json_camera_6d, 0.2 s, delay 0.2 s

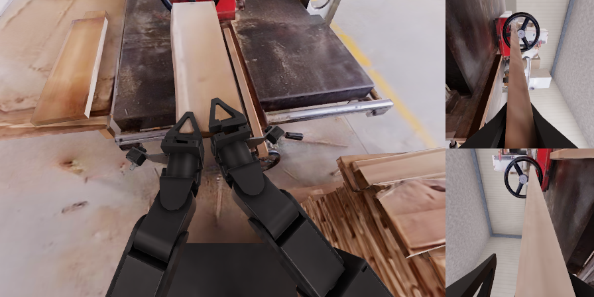R -12 -75 411, -34 -85 40, -1 43 90, 55. L -69 -59 414, 4 -89 46, 1 -46 -89, 21. Base. Camera 481, 0 -50 -87
{"right": {"position": [-0.012, -0.075, 0.411], "rotation": [0.941, -0.301, 0.154, -0.010, 0.431, 0.902], "gripper": 0.055}, "left": {"position": [-0.069, -0.059, 0.414], "rotation": [-0.999, -0.041, 0.010, 0.010, -0.462, -0.887], "gripper": 0.021}, "base": [0.000, 0.000, 0.000]}

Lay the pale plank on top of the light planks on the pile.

{"right": {"position": [-0.003, -0.062, 0.411], "rotation": [0.940, -0.306, 0.149, 0.001, 0.442, 0.897], "gripper": 0.054}, "left": {"position": [-0.079, -0.059, 0.413], "rotation": [-0.998, -0.055, 0.040, -0.010, -0.457, -0.889], "gripper": 0.000}, "base": [0.000, 0.000, 0.000]}
